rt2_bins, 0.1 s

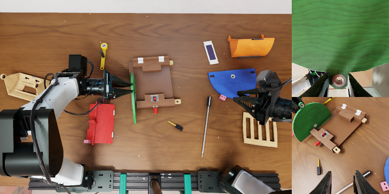R 251 -243 232, 46 71 -54, 74 -64 -21, 23. L 312 94 149, 8 -97 -24, 100 8 -1, 20. Camera 63 34 786, 32 0 -95, 1 -100 0

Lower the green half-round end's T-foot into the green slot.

0 128 128 128 128 128 128 192 130 128 128 128 128 128 234
